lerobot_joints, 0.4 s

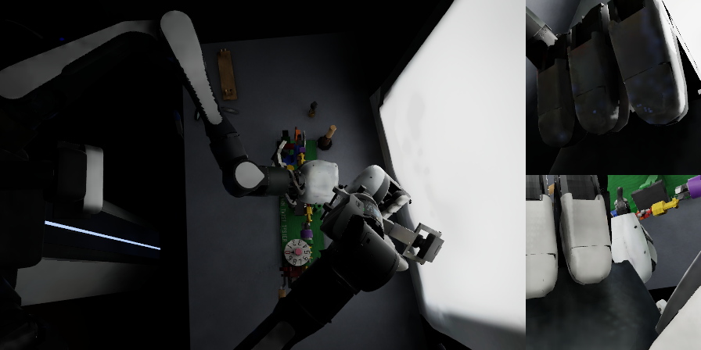R joints 17 -91 96 11 -66 -152, 595 -97 317, 32 -53 -79, -17 -85 50, 90, tips 27 132 70, 31 13 79, 22 72 5, 35 72 -11, 50 70 -24. L joints 11 -91 64 74 66 -9, 481 42 142, -3 -32 -95, 100 -7 -1, 9, tips 38 -88 69, 36 -52 70, 19 -71 12, 34 -70 -2, 41 -78 -26. Camera 358 -130 866, 3 29 -96, 99 -11 0
{"right_j1.pos": 17.0, "right_j2.pos": -90.8, "right_j3.pos": 96.3, "right_j4.pos": 11.4, "right_j5.pos": -66.3, "right_j6.pos": -151.9, "right_grip.pos": 95, "right_thumb_x.pos": 27.2, "right_thumb_y.pos": 131.7, "right_thumb_z.pos": 69.7, "right_index_x.pos": 31.3, "right_index_y.pos": 13.1, "right_index_z.pos": 78.8, "right_middle_x.pos": 21.9, "right_middle_y.pos": 72.2, "right_middle_z.pos": 4.6, "right_ring_x.pos": 35.0, "right_ring_y.pos": 72.3, "right_ring_z.pos": -10.7, "right_little_x.pos": 50.5, "right_little_y.pos": 69.7, "right_little_z.pos": -23.7, "left_j1.pos": 11.0, "left_j2.pos": -90.9, "left_j3.pos": 64.2, "left_j4.pos": 73.7, "left_j5.pos": 66.5, "left_j6.pos": -8.6, "left_grip.pos": 10, "left_thumb_x.pos": 37.5, "left_thumb_y.pos": -88.4, "left_thumb_z.pos": 68.9, "left_index_x.pos": 36.4, "left_index_y.pos": -51.8, "left_index_z.pos": 70.0, "left_middle_x.pos": 19.4, "left_middle_y.pos": -70.6, "left_middle_z.pos": 11.9, "left_ring_x.pos": 34.3, "left_ring_y.pos": -70.1, "left_ring_z.pos": -2.3, "left_little_x.pos": 41.1, "left_little_y.pos": -78.0, "left_little_z.pos": -26.3}

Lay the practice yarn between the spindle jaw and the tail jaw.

{"right_j1.pos": 17.0, "right_j2.pos": -90.8, "right_j3.pos": 96.3, "right_j4.pos": 11.4, "right_j5.pos": -66.3, "right_j6.pos": -151.9, "right_grip.pos": 99, "right_thumb_x.pos": 27.2, "right_thumb_y.pos": 131.5, "right_thumb_z.pos": 69.8, "right_index_x.pos": 31.4, "right_index_y.pos": 13.6, "right_index_z.pos": 78.8, "right_middle_x.pos": 21.9, "right_middle_y.pos": 72.2, "right_middle_z.pos": 4.6, "right_ring_x.pos": 35.0, "right_ring_y.pos": 72.3, "right_ring_z.pos": -10.7, "right_little_x.pos": 50.5, "right_little_y.pos": 69.7, "right_little_z.pos": -23.8, "left_j1.pos": 11.3, "left_j2.pos": -91.0, "left_j3.pos": 64.9, "left_j4.pos": 72.1, "left_j5.pos": 63.4, "left_j6.pos": -7.8, "left_grip.pos": 0, "left_thumb_x.pos": 37.5, "left_thumb_y.pos": -88.9, "left_thumb_z.pos": 69.1, "left_index_x.pos": 36.4, "left_index_y.pos": -51.7, "left_index_z.pos": 70.1, "left_middle_x.pos": 19.4, "left_middle_y.pos": -70.6, "left_middle_z.pos": 11.9, "left_ring_x.pos": 34.3, "left_ring_y.pos": -70.1, "left_ring_z.pos": -2.3, "left_little_x.pos": 41.0, "left_little_y.pos": -78.0, "left_little_z.pos": -26.3}
